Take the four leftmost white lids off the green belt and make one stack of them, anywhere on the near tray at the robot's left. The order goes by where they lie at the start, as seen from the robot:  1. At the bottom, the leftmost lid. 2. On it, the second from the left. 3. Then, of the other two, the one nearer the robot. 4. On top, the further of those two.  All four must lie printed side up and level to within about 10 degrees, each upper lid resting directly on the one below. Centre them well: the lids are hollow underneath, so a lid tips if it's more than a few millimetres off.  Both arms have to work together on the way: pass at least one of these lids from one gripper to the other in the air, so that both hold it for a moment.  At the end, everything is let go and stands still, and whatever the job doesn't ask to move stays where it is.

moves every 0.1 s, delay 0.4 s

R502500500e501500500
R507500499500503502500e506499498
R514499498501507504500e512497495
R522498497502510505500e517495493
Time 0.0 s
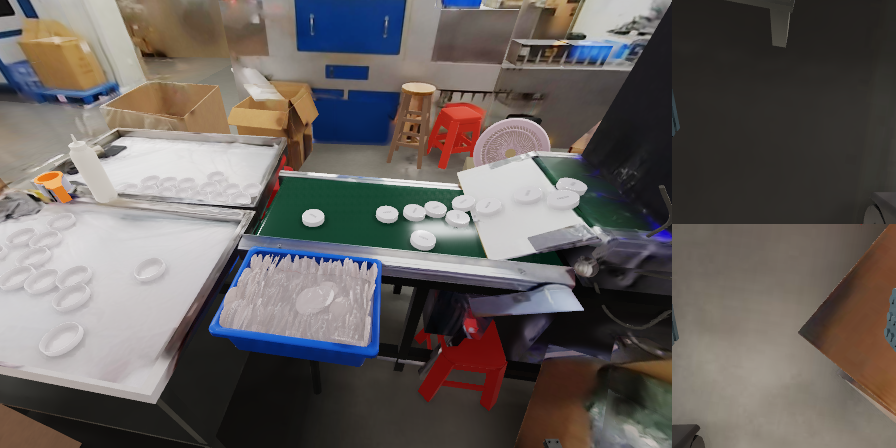C541 R607708290503591542600498497075e612630194 L391725278501590544600498502076e384628183 E500540

R528497496502512506500e522493491
R534495495502515507500e526491490
R539491496503517508500e530488489
R543486497504519510500e534484488
R546480498505520511500e537480487
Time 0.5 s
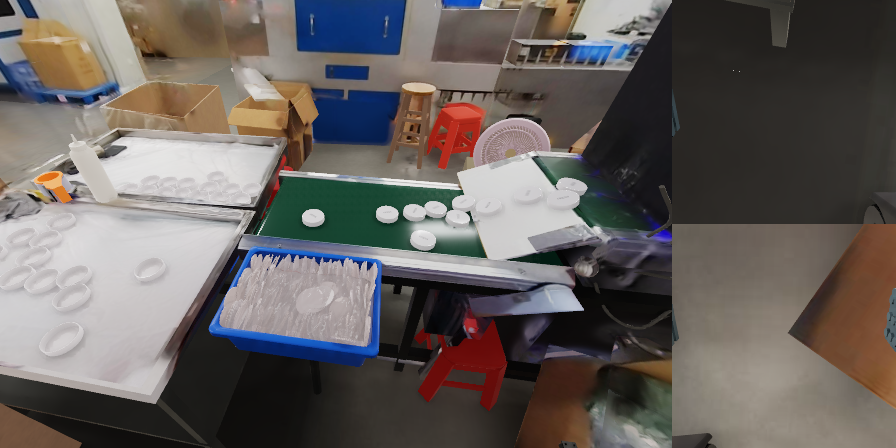C541 R613708289503590543599503488075e617629192 L391725278501590544600498502076e384628183 E500540

R548474500506521511500e539476487
R549469503506521512500e540472488
R546462505507521514500e539468490
R543455508508521515500e539464490
R539450511508520516500e538460493
